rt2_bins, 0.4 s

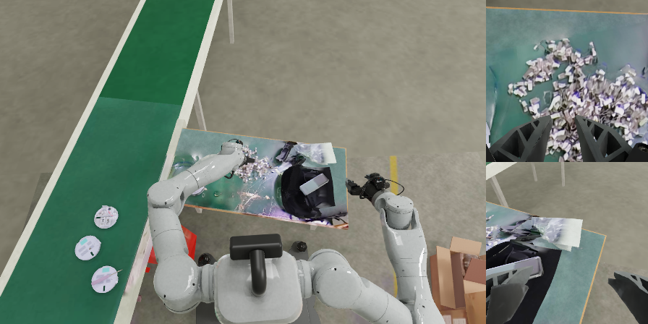R 389 -442 219, 80 15 -58, 16 -99 -3, 79. L 582 20 76, 41 -16 -90, -23 -97 7, 21. Camera -105 27 1299, 49 -1 -87, -5 -100 -2

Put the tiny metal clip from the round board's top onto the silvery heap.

0 128 128 128 128 128 128 0 112 171 140 131 136 111 184
